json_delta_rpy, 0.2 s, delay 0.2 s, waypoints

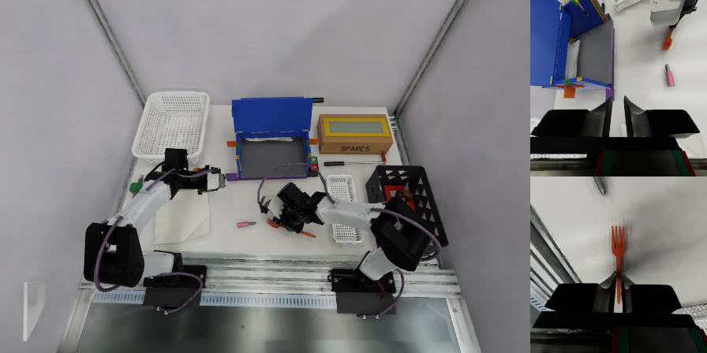R 176 -68 20, 12 40 -91, 96 -29 0, 7. L 290 162 137, 27 -83 -48, -91 -6 -41, 20. Camera -171 2 960, 51 2 -86, 3 -100 0

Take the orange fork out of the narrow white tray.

{"right": {"position": {"x": -1.4, "y": 1.6, "z": 0.3}, "rotation": {"roll": 0.2, "pitch": -0.2, "yaw": 0.3}, "grip": 0.00}, "left": {"position": {"x": -0.1, "y": -0.2, "z": 0.1}, "rotation": {"roll": 0.2, "pitch": 0.3, "yaw": 0.4}}}
